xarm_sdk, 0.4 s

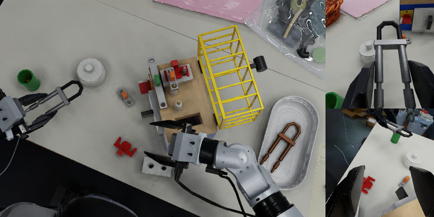R 226 17 165, -10 95 -28, 95 17 24, 54. L 220 260 119, 78 -53 -34, -59 -80 -11, 40. Camera 101 -53 940, 24 9 -97, 37 -93 0
right.set_servo_cartesian([226.1, 17.5, 164.8, 139.2, -68.1, 138.9])
right.set_gripper_position(557)
left.set_servo_cartesian([219.5, 259.8, 119.3, -161.7, -68.9, -53.6])
left.set_gripper_position(411)

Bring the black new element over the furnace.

right.set_servo_cartesian([225.1, 18.5, 167.1, 138.6, -68.4, 139.7])
right.set_gripper_position(569)
left.set_servo_cartesian([212.8, 201.6, 132.9, -152.6, -68.4, -81.0])
left.set_gripper_position(0)
